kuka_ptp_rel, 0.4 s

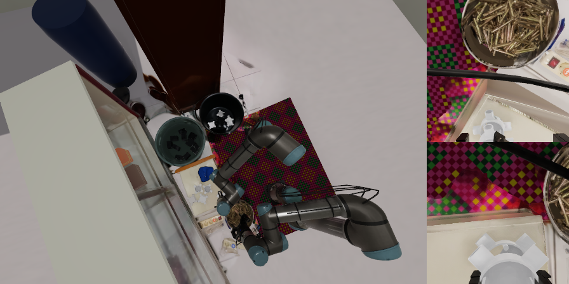R joints 119 -66 100 -122 -90 29, 448 150 270, -3 -2 -100, 0 100 -2, 52. L joints 85 -105 124 -117 -106 48, 399 280 416, 11 -27 -96, 81 58 -7, 76. Camera 450 -31 1459, -6 -21 -98, -95 30 -1

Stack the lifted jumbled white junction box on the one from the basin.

R: PTP_REL {A1 -0.18, A2 -0.10, A3 0.02, A4 0.09, A5 0.22, A6 -0.16}
R: GRIP(11.3)
L: PTP_REL {A1 0.04, A2 0.01, A3 -0.03, A4 0.05, A5 0.02, A6 0.05}
L: GRIP(76.3)
